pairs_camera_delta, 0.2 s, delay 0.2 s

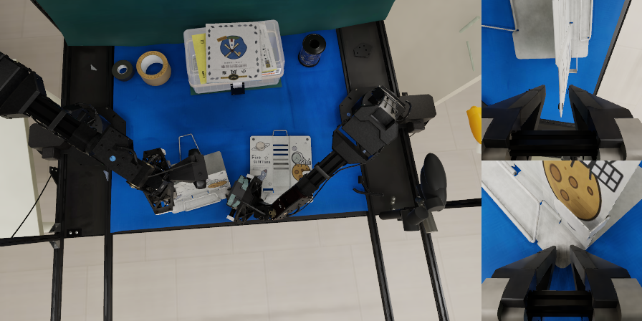R -39 107 924, -68 -17 71, 43 -88 20, 12. L -192 65 740, 0 19 98, 24 95 -18, 23. Camera 941, 0 -21 -98

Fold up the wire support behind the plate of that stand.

R: position x=+2 y=-1 z=+6 rotation rx=+0.0 ry=+1.2 rz=+0.4 grip=-1 | L: position x=+1 y=-62 z=+18 rotation rx=-2.3 ry=+0.8 rz=-0.3 grip=+1
